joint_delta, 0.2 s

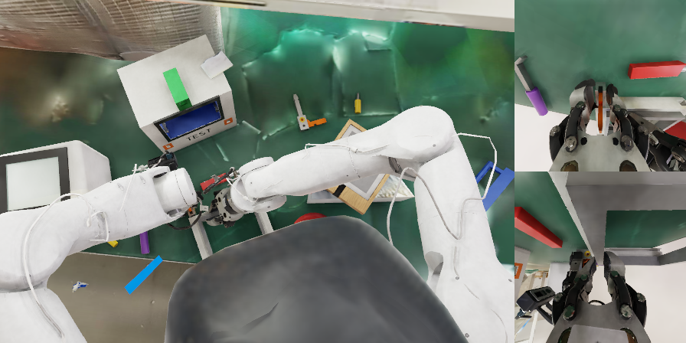R joints -11 -67 -24 -96 151 6 -31, 308 64 45, 2 52 -85, -100 -1 -3, 13. L joints -10 -76 50 -90 -73 36 -10, 362 120 24, 5 -1 -100, 2 -100 1, 19. Camera 179 -8 1038, 19 -7 -98, -34 -94 0

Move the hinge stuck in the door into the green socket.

R492494495486508518501487 L495503500511507500517481
